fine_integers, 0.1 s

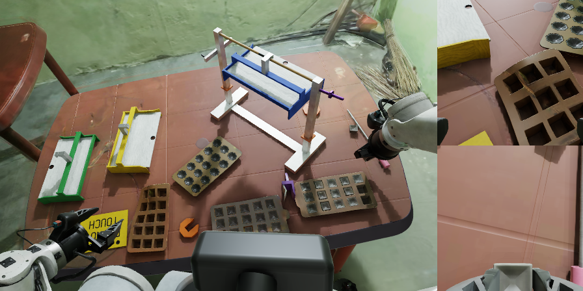R 479 -286 60, 26 11 -96, 40 -91 1, 21. L 248 415 125, 75 -29 -59, -36 -93 1, 82. Camera -4 -11 851, 54 17 -82, 9 -99 -14
47950,-28643,5952,-29921,-6322,-4318,2056,24826,41507,12534,26179,-4764,13243,8240

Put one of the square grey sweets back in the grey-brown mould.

44067,-27486,6778,-30268,-4739,-4409,0,24826,41507,12534,26179,-4764,13243,8240
